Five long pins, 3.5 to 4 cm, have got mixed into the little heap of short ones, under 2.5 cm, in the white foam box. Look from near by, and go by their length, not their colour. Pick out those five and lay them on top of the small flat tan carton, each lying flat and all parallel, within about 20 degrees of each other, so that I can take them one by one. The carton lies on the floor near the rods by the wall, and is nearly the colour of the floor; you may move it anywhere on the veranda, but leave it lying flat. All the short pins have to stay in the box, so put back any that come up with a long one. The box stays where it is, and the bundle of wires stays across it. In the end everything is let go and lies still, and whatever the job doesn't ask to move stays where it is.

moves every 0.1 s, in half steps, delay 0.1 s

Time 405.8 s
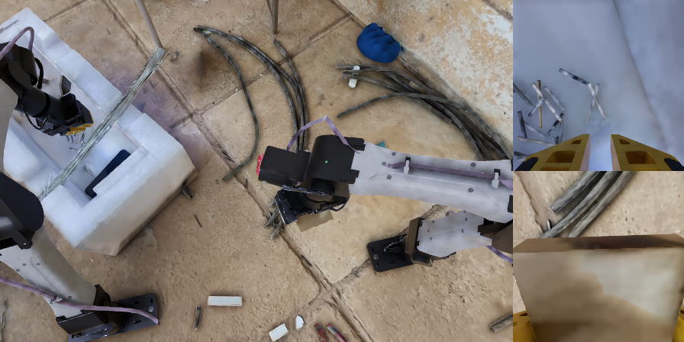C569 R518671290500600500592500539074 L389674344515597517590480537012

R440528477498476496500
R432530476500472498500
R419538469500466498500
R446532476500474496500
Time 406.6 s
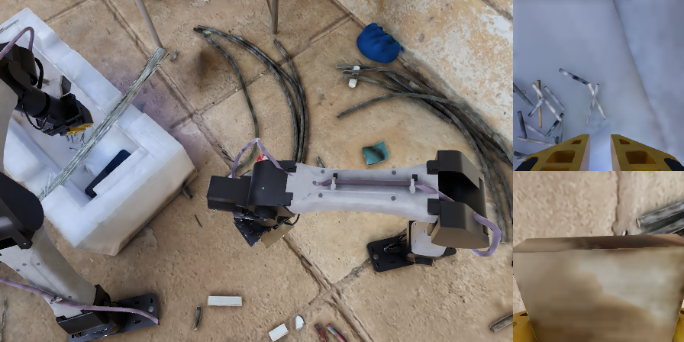C569 R497678283499600500578501563074 L389674344515597517590480537012

R433564472500458496500
R444558475500462496500
R450564476500460496500
R448570476500456496500
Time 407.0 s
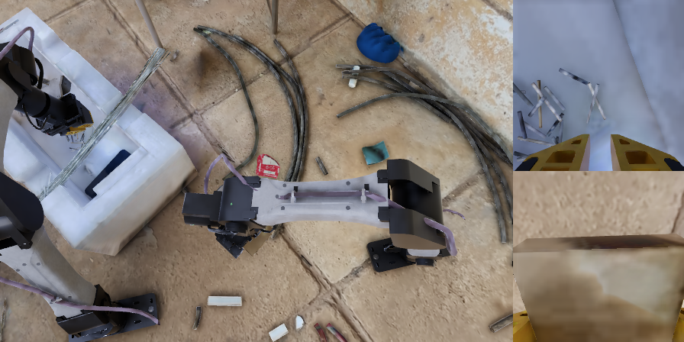C569 R488685280500600500565500576074 L389674344515597517590480537012

R462560480500464496500
R472564481501466494500
R474566483500468496500
R478566485500476498500
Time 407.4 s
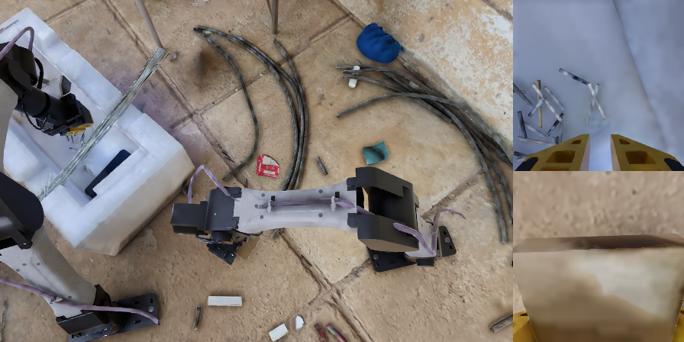C569 R481692278499600500551501586074 L389674344515597517590480537012

R493566487501484494500
R503554490501490494500
R509550491499494492500
R515546490499496490500
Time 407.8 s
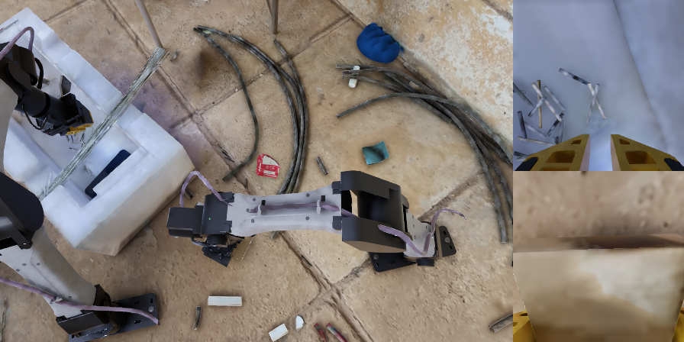C569 R478696278496600500546502589074 L389674344515597517590480537012

R519546488499496488500
R519542488499498488520
R517542490499498490520
R517542490499498490512
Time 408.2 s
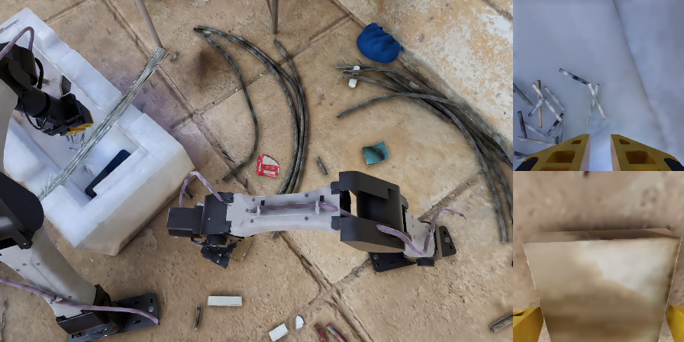C569 R478696278496600500545502589093 L389674344515597517590480537012

R519542490499498490500
R521536490499498488500
R513524493501498492500
R504486496
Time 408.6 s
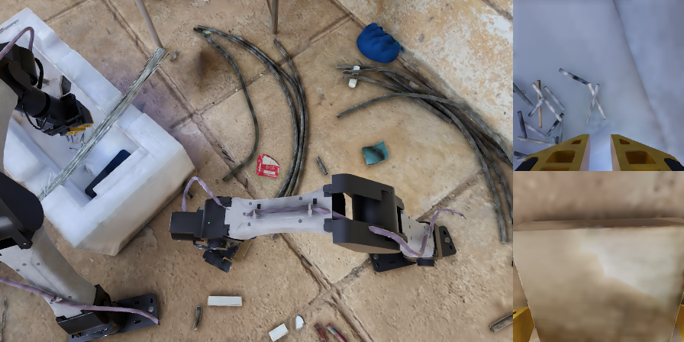C569 R480701277500600500545500590093 L389674344515597517590480537012

R504462498
R515438508502502500500 L498502500
R514414520503504508500 L498506500
R507406523502506514500 L498508500
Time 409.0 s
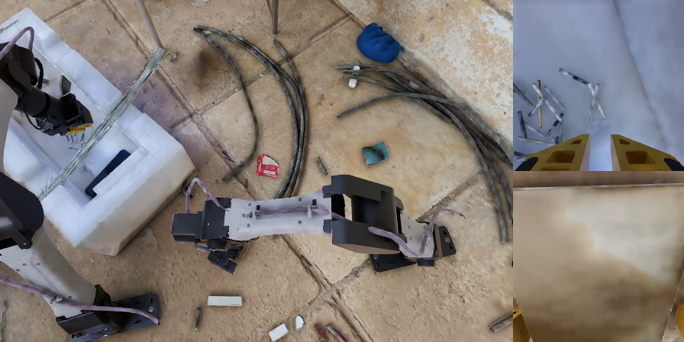C569 R484699276507600499544497590093 L389674344515597517590480537012

R516398532504508519500 L496514500
R535404542504510515500 L496518500
R553414548505512511500 L496524496
R559420551507512511500 L497524492
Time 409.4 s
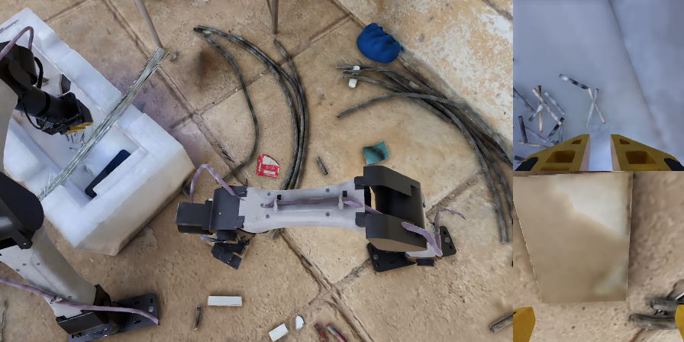C569 R489687280502600500548500588093 L389675345515597518591479537012

R561422551509512511500 L497520490
R564424554509512509500 L497514492
R547438544507510509500 L499514492
R551442544507510509500 L497514494
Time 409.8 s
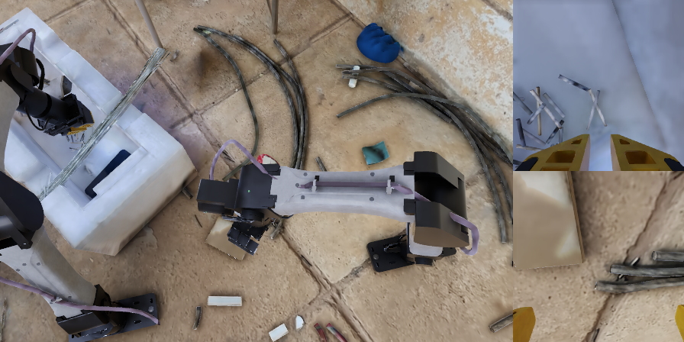C569 R498678286499600502553499585093 L389675345515597518591479537012

R559444545507510509500 L497514494
R568438552509512509500 L497510494
R553444542509510509500 L498506496
R555448543509510509500 L500504498
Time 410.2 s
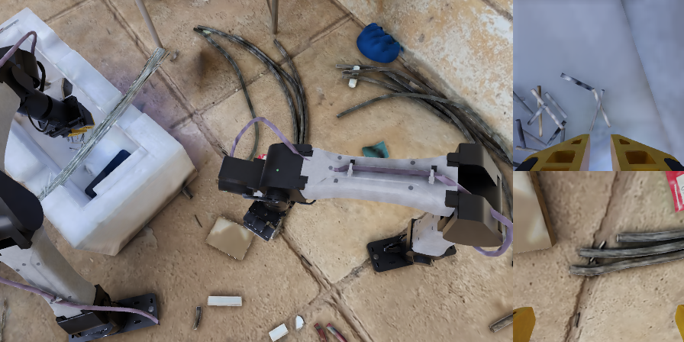C569 R506671292496600504558499582093 L388677344515597516590480538012

R563452544507510507500
R573448551507512507500
R558452541509510509500
R558456539509508509500
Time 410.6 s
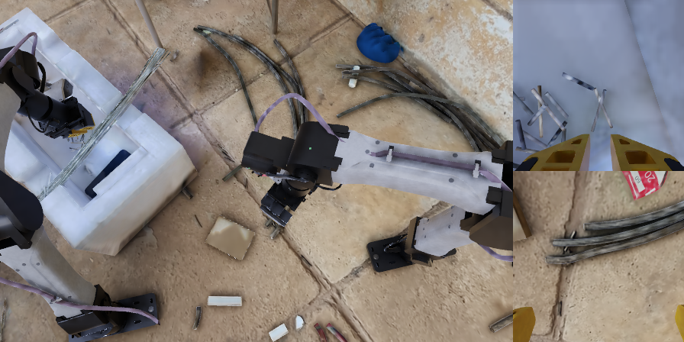C569 R515666299494600505563499578093 L388677344515597516590480538012

R566456540507508507500
R575452547507510507500
R558458537507508507500
R558460535507506507500
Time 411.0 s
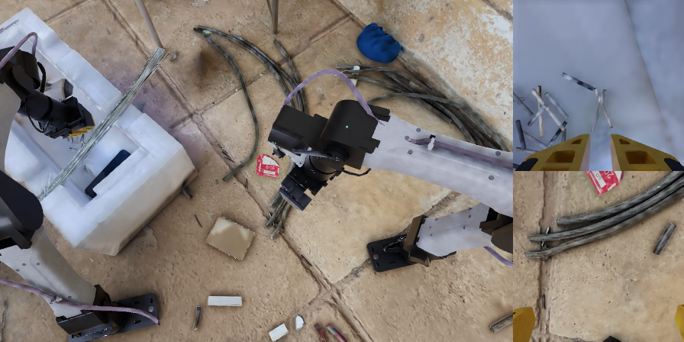C569 R525660305492599508567500574093 L388677344515597516590480537012

R561464533506506505500
R565464534505506507500
R553466526505504507500
R544470519503500506500
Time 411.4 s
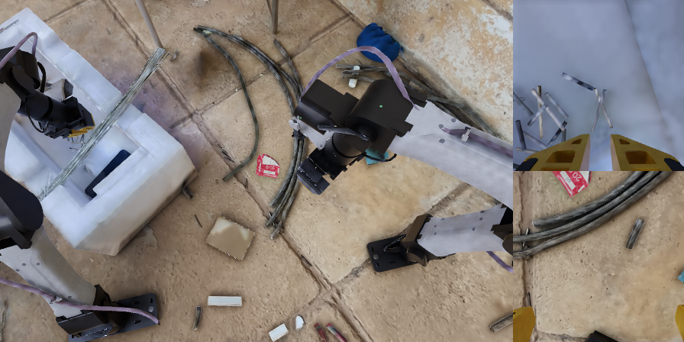C569 R533657311491599511571499571093 L388677344515597516590480537012

R537474514
R529474511501500506500
R523474507503500506500
R519472506503500508500
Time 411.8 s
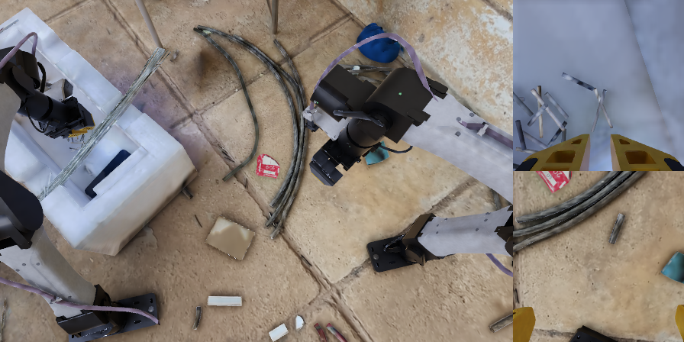C569 R538656314493599510571498570093 L388677344515597516590480537012

R517470506503502508500
R517470506503502510500
R515468508505502511500
R511468505505502511500
